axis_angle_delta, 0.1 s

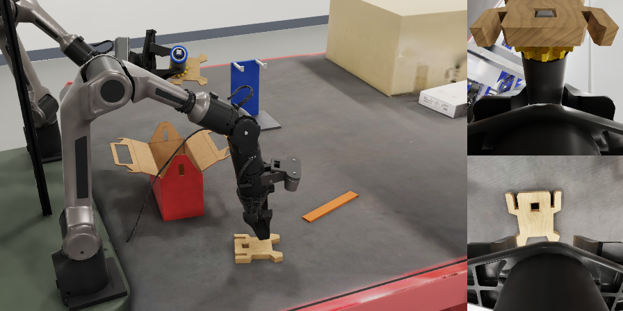R 351 -330 65, 17 -1 -99, 41 91 6, 79. L 315 64 288, 76 -63 16, 22 48 85, 38. Camera -63 -1136 692, 35 81 -47, 92 -40 0

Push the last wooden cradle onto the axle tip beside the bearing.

right position: -1.1 -1.0 -2.0; rotation: -0.41 0.79 0.45 4.4; gripper: 8.0
left position: 0.0 0.0 0.0; rotation: -0.13 0.77 -0.63 0.1; gripper: 2.5
